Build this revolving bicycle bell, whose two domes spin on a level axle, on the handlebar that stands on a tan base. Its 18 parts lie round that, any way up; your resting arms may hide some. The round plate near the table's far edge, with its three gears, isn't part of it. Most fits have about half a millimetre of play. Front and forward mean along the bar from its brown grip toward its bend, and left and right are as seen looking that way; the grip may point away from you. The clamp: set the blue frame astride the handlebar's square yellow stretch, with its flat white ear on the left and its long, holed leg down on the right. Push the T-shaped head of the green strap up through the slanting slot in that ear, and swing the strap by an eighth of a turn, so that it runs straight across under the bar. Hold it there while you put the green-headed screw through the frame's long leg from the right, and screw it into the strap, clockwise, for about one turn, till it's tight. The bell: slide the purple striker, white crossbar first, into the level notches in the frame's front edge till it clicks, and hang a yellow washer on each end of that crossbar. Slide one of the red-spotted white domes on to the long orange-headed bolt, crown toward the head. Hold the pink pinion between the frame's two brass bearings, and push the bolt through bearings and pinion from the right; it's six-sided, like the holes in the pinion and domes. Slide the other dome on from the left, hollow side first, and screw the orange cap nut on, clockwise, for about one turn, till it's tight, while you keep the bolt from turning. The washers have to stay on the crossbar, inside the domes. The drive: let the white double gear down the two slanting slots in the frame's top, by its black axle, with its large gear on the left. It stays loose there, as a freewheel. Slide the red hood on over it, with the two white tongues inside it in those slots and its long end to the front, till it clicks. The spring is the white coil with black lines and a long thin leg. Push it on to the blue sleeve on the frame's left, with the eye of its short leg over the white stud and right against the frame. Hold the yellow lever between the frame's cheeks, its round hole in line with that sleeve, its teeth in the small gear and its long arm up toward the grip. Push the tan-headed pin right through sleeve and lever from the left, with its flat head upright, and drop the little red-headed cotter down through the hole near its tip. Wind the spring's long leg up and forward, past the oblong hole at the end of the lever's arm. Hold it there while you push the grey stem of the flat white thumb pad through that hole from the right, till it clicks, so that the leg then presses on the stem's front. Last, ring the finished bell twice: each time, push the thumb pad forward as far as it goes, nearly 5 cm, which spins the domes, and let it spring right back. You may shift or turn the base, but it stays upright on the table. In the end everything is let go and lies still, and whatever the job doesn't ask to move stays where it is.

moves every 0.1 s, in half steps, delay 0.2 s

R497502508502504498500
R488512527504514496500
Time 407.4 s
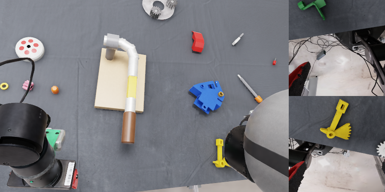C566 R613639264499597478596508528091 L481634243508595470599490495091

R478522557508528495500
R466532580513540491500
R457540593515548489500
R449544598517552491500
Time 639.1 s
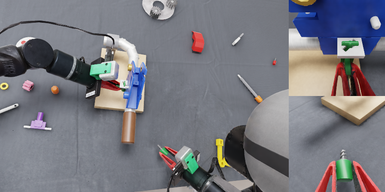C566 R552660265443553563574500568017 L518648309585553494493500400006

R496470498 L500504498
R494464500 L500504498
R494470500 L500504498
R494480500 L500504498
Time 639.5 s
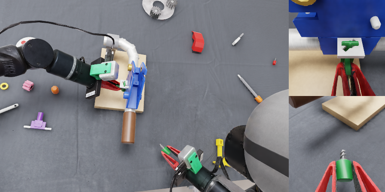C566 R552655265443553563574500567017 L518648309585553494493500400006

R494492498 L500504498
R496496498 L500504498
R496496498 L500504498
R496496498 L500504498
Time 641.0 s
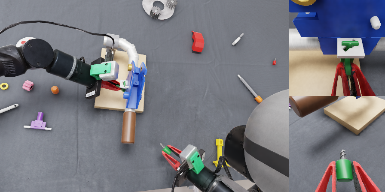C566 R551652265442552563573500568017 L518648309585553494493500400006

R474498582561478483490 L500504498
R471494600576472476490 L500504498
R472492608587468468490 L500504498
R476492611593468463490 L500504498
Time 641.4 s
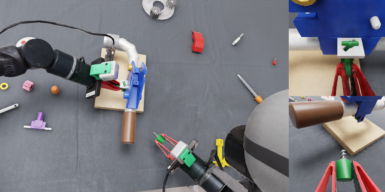C566 R544650278434531568559465573017 L518648309585553494493500400006

R480498607593468457490 L500504498
R487504599590468455490 L500504498
R495508592581472456490 L500504498
R504512581569476461490 L500504498
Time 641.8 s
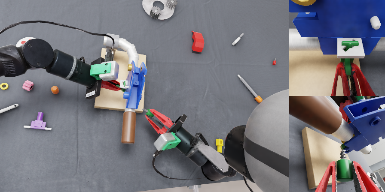C566 R538649296422508562525413543017 L518648309585553494493500400006

R507512563551482468490 L500504498
R509510543532492478490 L500504498
R508504523515498491490 L500504498
R507504509 L500504498
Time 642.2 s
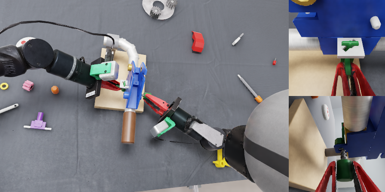C566 R537651308415504553501401510017 L518648309585553494493500400006

R506504502 L500504498
R506506502 L500504498
R506506502 L500504498
R506506502 L500504498
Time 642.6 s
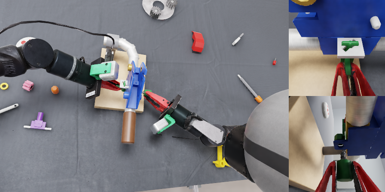C566 R537651308415504553500400508018 L518648309585553494493500400006

R506504502 L500504498
R504504502 L500504498
L500504498
L500504498
L500504498
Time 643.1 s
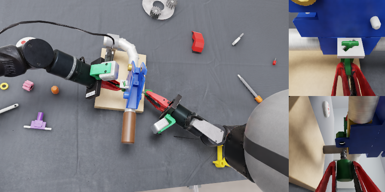C566 R538651309415504553500400508018 L518648309585553494493500400006

L500504498
L500504498
L500504498
R498500500 L500504498500498498495
R496500500498502500490 L500504498500498496495
R494502500 L500504498500498494495
R492500497 L498504500
R492500497498502502490 L498504500500496496495
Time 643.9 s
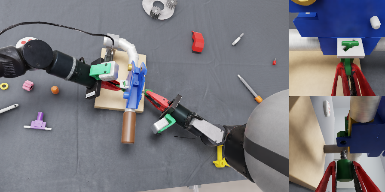C566 R538652309416505554499400508018 L518648309586551495494501400006

R490500497 L498504500
R490500495 L496506500
R490500497 L496504500
R490500499498502502490 L496504500
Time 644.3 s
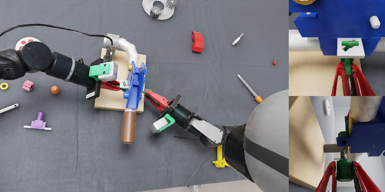C566 R538652309416505554500400508018 L518648309587549496495501400006

R490500499 L496504500
R488500497498502500490 L496504500
R488500497 L496504500
R490498497 L496504500
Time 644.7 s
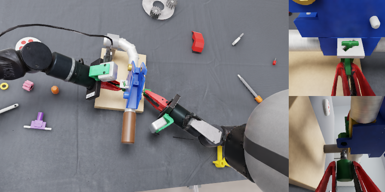C566 R537652309417505555499400508018 L518648309587549496495501400006

R492498497 L496504500
R494498498 L496504500
R494498498 L496504500
R494498498 L496504500
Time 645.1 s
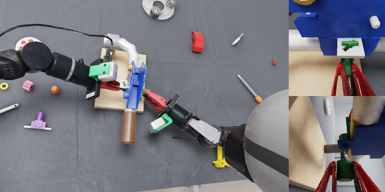C566 R536652309417505555499400509018 L519648309587549496495501400006

R494498498 L496504500
R496500498 L496504500
L496504500
L496504500
L496504500
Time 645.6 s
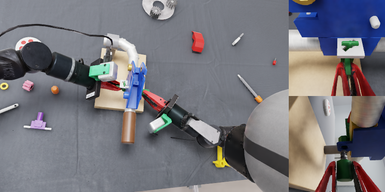C566 R535652309417505555500400509018 L519648309587549496495501400006

L496504500
L496504500
L496504500
L496504500
R498498502 L496504500
R496498502 L496504500
R494496502 L496504500
R494496502 L496504500
R494496502 L496504500
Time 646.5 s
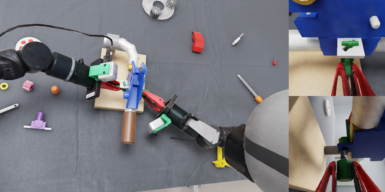C566 R535652309417505555500400509018 L519648309587549496495501400006

R494496502 L496504500
R494496502 L496504500
R492496503 L496504500
R490496503 L496504500
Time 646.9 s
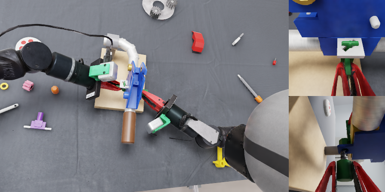C566 R535652309417506556500400510018 L519648309587549496495501400006

R490496503 L496504500
R488496503 L496504500
R486496503 L496504500
R484496503 L496504500
R482496503 L496504500
R480496503 L496504500
R482496503 L496504500
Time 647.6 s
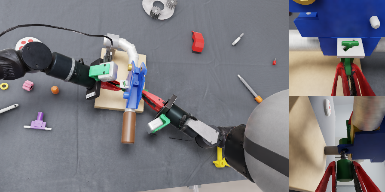C566 R535652309417506556499400509018 L518648309587549496495501400006

R482496503 L498504500
R482496503 L498504500
R482496503 L498506500
R482496503 L498504500
R482496503 L496504500
R482496503 L496504500
R482496503 L498504500
R482496503 L498504500
R482496503 L496504500
R482496503 L498504500
R482496503 L498504500
R482496503 L498504500
R484496503 L498504500
R486496501 L498504500
R488496499 L496504500
R490496499498498504490 L496504500
R490496497 L498504500
R492496497 L498504500
R492496497 L498504500
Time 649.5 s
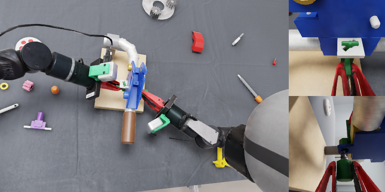C566 R534652309417506556500400509018 L518648309587549496495501400006

R494496498500496502490 L498504500
R496498496 L498504500
R498498496 L498506500
R500498496 L498504500
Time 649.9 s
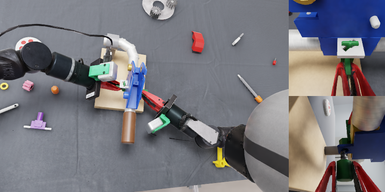C566 R535652309417505556500400510018 L518648309587549496495501400006

R502498496 L496504500
R502498498 L498504500
L498504500
L498504500
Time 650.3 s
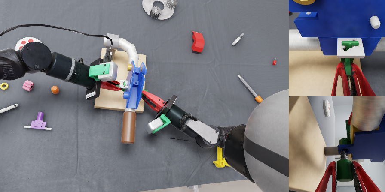C566 R535652309417505555500400510018 L518648309587549496495501400006

L498504500
L498504500
L498504500
L496504500
L496504500
